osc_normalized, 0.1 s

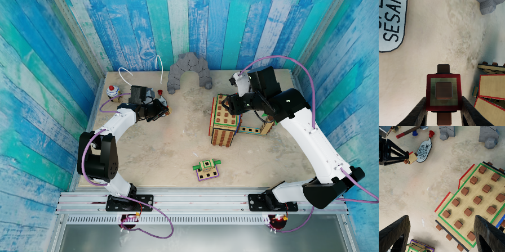R 302 -107 324, 53 48 -70, 51 -84 -19, 56. L 398 165 122, 46 -53 -71, 19 -73 66, 31. Camera -152 25 943, 49 2 -87, 0 -100 -2

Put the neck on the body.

[-0.010, 0.014, -0.013, 0.016, -0.079, 0.085, -0.22, -0.025, -0.060, 0.036, -0.065, 0.089, 0.015, 1.00]
